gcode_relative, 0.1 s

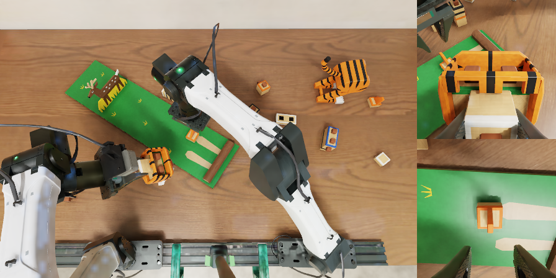R 346 73 98, -1 1 -100, -49 -87 0, 34. L 200 188 188, 25 -77 -59, -95 -30 -1, 31. Camera 65 33 784, 33 -1 -95, -1 -100 0

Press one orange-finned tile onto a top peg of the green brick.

T1 G91 G1 X0.9 Y0.2 Z0.0 A0.0 B0.0 C0.0 S34.0
T2 G91 G1 X0.0 Y0.0 Z0.0 A0.0 B0.0 C0.0 S0.0
